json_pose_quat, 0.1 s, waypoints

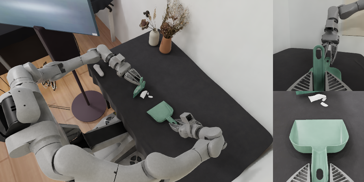R 576 -208 51, -2 64 -77, 100 2 -1, 30. L 539 102 139, 26 -96 -12, -96 -27 2, 19. Camera 150 -450 1113, 29 44 -85, 83 -55 0
{"right": {"position": [0.576, -0.208, 0.051], "rotation": [0.246, -0.658, -0.671, -0.236], "gripper": 0.030}, "left": {"position": [0.539, 0.102, 0.139], "rotation": [0.406, 0.600, -0.449, 0.524], "gripper": 0.019}}

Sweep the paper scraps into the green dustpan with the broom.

{"right": {"position": [0.577, -0.209, 0.051], "rotation": [0.237, -0.660, -0.675, -0.229], "gripper": 0.000}, "left": {"position": [0.544, 0.109, 0.137], "rotation": [0.399, 0.601, -0.449, 0.527], "gripper": 0.000}}
